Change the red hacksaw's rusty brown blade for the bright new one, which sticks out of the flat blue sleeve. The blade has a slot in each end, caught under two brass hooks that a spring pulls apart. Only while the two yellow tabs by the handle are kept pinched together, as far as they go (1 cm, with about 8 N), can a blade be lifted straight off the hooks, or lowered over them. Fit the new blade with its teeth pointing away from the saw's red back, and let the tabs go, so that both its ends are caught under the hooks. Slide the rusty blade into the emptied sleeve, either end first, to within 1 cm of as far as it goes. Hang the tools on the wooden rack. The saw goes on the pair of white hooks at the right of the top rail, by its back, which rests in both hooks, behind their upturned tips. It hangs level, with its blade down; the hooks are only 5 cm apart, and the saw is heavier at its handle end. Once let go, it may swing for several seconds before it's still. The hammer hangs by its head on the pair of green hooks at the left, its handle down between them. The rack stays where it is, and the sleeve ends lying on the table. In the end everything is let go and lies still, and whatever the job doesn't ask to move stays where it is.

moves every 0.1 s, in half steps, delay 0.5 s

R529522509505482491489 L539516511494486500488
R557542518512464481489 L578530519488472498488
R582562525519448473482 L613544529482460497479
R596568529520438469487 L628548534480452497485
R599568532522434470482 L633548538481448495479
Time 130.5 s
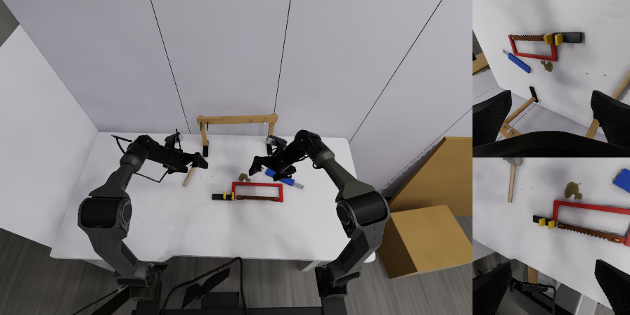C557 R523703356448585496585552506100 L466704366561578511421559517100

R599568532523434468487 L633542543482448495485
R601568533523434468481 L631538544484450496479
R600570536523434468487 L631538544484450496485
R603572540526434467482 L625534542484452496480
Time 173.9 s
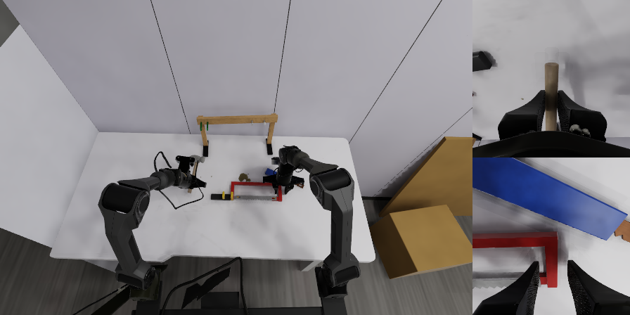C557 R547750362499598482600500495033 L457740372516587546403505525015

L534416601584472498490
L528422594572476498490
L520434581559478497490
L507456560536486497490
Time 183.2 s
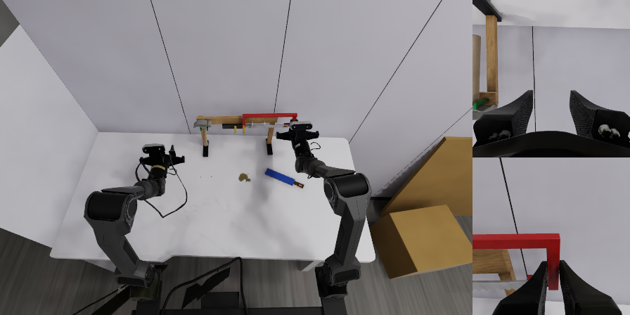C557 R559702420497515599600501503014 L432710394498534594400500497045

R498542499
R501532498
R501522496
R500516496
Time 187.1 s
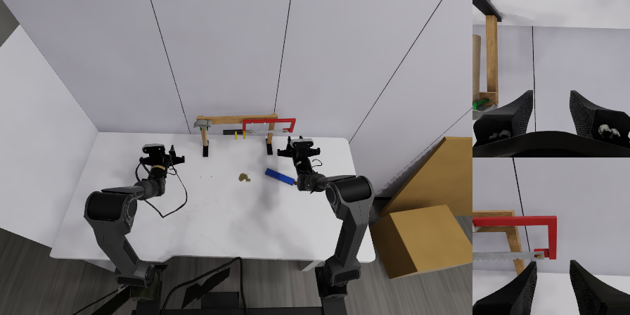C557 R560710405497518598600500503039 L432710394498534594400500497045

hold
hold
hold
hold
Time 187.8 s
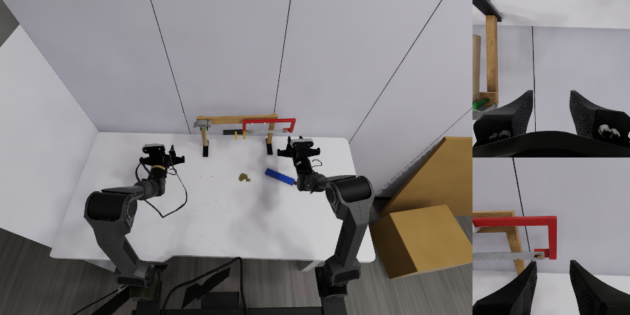C557 R560710405497518598600500503039 L432710394498534594400500497045

done
